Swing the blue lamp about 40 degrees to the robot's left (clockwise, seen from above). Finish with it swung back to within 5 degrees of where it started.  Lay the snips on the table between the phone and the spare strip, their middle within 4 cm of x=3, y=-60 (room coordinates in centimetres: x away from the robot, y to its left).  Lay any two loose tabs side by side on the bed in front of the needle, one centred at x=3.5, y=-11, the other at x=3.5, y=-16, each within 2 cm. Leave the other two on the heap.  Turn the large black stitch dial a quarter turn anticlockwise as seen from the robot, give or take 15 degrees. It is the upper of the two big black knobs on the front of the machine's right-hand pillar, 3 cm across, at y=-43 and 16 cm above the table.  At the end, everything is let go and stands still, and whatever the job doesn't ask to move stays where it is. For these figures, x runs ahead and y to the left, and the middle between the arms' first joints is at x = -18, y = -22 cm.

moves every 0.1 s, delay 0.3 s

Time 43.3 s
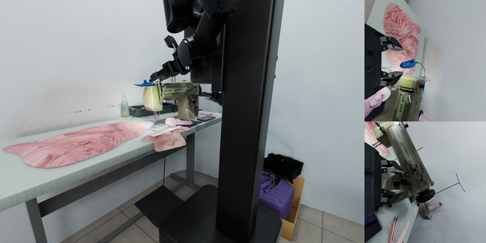C514 R535528552426500567560543567049e623473513 L467500469420544541546500589062e528428378

hold
hold
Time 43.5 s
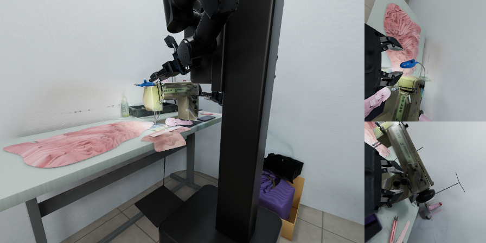C514 R535528552426500567560543567049e623473513 L467500469420544541546500589062e528428378

done
